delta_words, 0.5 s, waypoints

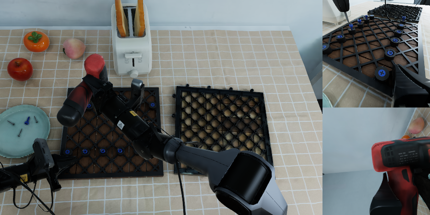R -144 634 398, -72 0 69, -6 100 -7, 50. L -211 835 259, 77 48 42, 47 1 -88, 2. Camera 863, 6 88 47, 100 -7 0

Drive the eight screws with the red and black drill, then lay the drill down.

R right 5 down 9 tipaway 0 close 43 L left 4 down 12 near 2 tipnear 2 ccw 1 tipleft 2 close 1
